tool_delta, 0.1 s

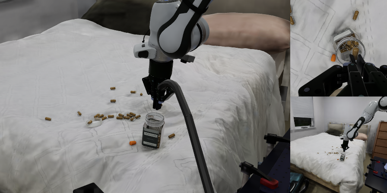R 40 533 1184, -7 99 8, 72 11 -69, 9. Camera 687, 0 39 92, 100 0 0

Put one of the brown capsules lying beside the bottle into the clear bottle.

R499498540500500500491
